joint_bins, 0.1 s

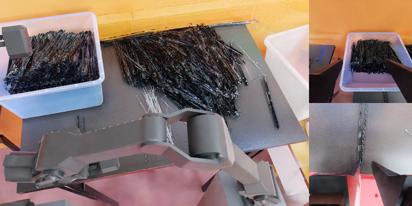R joints 80 124 97 -59 21 75, 137 142 42, 37 1 -93, 6 -100 2, 23. L joints 0 71 74 -44 -1 0, 358 273 269, 75 2 -66, 2 -100 -1, 86. Camera -121 -2 708, 52 -8 -85, -18 -98 -1

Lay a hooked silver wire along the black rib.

122 119 118 133 123 113 69 128 128 128 128 128 128 255
